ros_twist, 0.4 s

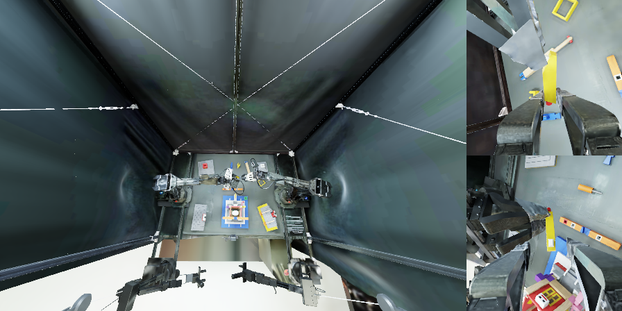R 100 -63 255, 16 75 -64, 28 -65 -70, 37. L 114 -17 225, 30 -66 -69, -82 19 -54, 12. Camera -180 15 1234, 43 -1 -90, 1 -100 1

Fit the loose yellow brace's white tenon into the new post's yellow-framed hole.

right_twist: {linear: {x: 0.004, y: 0.014, z: -0.022}, angular: {x: -0.02, y: -0.01, z: -0.01}}
right_gripper: {position: 0.038}
left_twist: {linear: {x: 0.000, y: 0.000, z: 0.000}, angular: {x: 0.00, y: 0.00, z: 0.00}}
left_gripper: {position: 0.000}
